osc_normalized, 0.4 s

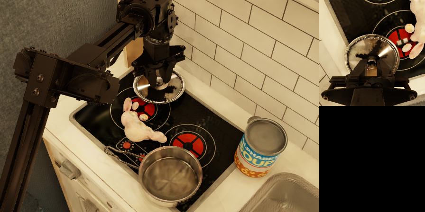R 423 173 26, -1 -1 -100, -94 33 0, 17. Camera 58 -195 609, 43 43 -79, 71 -71 0

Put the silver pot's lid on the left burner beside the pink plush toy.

[-0.006, 0.019, -0.049, 0.000, 0.000, 0.000, 1.00]
